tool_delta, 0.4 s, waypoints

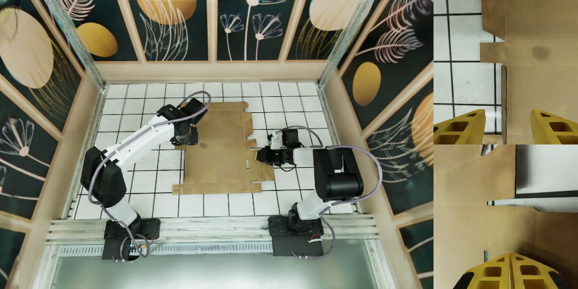R 188 932 459, -61 73 32, 77 63 3, 0. L -113 786 462, -5 94 33, 100 5 2, 36. Camera 951, 1 87 49, 100 -1 0

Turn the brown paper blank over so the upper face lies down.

R499502504501499504500 L503495502504501500499
